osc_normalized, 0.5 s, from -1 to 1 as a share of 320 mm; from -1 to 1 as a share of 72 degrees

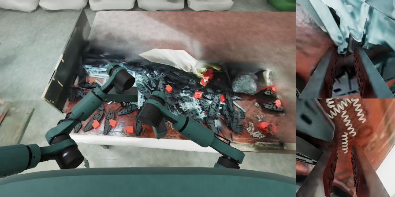R 388 -37 22, -1 0 -100, -96 -29 1, 14. L 516 120 16, 1 0 -100, -5 -100 0, 16. Base. Head 0 60. Camera 166 -2 684, 50 0 -87, -1 -100 0

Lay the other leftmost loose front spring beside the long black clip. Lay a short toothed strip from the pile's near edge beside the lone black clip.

[-0.002, 0.005, -0.027, 0.000, 0.001, 0.004, 1.00, 0.005, 0.003, -0.012, 0.000, -0.002, 0.002, 0.63, 0.000, 0.000, 0.000, 0.000, 0.000]
